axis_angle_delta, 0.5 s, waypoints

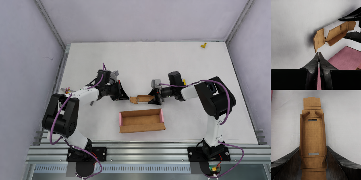R 307 -24 18, -1 94 -35, 100 1 0, 45. L 301 105 53, 34 -64 -69, -5 -74 67, 0. Camera -167 21 946, 50 4 -87, 0 -100 -4

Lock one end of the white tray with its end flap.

right position: -0.2 0.0 -0.1; rotation: -0.97 -0.24 -0.01 1.8; gripper: 3.4
left position: 0.3 1.0 -2.4; rotation: 0.04 0.23 0.97 5.7
